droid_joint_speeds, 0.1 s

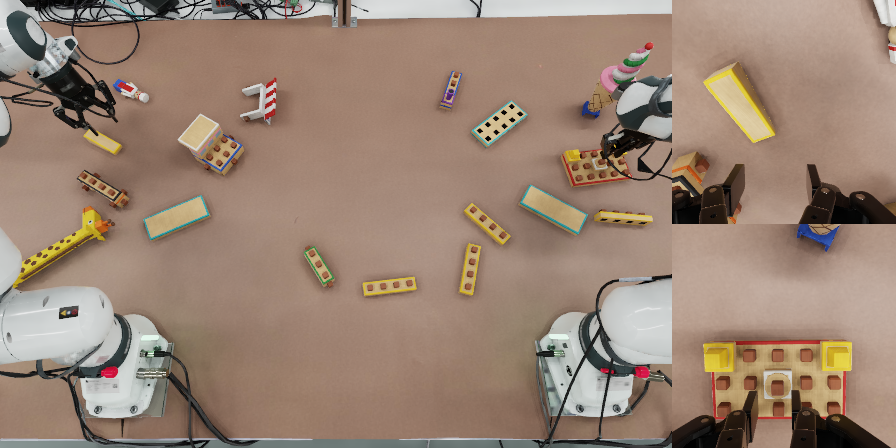R joints -7 8 -11 -143 7 152 -30, 458 -666 79, 2 1 -100, 14 -99 -1, 31. L joints 7 28 8 -104 -14 114 -15, 547 641 92, -25 -24 -94, 63 -78 4, 56. Camera -89 23 1038, 35 1 -94, 0 -100 -1

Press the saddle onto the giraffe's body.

[0.00, 0.00, 0.00, 0.00, 0.00, 0.00, 0.00, 0.66, 0.20, 0.25, 0.06, 0.35, -0.18, -0.29, -0.21, 0.38]
